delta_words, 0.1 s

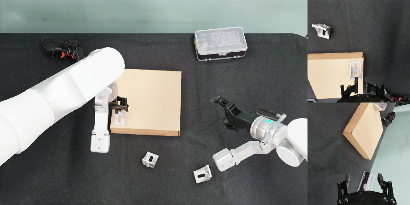R 180 971 441, -56 59 58, -41 -81 42, 70. L -114 970 446, 0 99 11, -100 0 4, 19. Camera 1088, 0 90 43, 100 0 0

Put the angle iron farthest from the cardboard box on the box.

R left 5 down 3 near 14 tipnear 2 cw 2 tipright 2 close 13 L left 17 near 1 tipaway 0 open 41
